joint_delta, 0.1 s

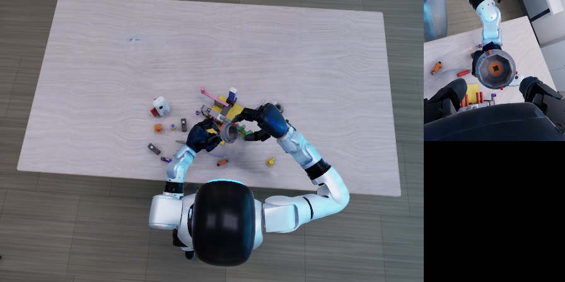R joints -32 -69 24 -24 12 -19 -8, 239 -52 270, -14 79 -59, 46 58 67, 66, tips -22 50 129, -22 127 127, -51 51 53. L joints -5 3 -1 -17 -41 27 -20, 235 16 223, -11 -73 68, 97 -22 -7, 15, tips 1 72 125, 2 93 130, 43 43 56. Camera 31 27 996, 23 1 -97, 3 -100 0

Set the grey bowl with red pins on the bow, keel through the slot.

R503518513483483505491507t500500500i500499500m500500500 L500500500500500500500485i500500500
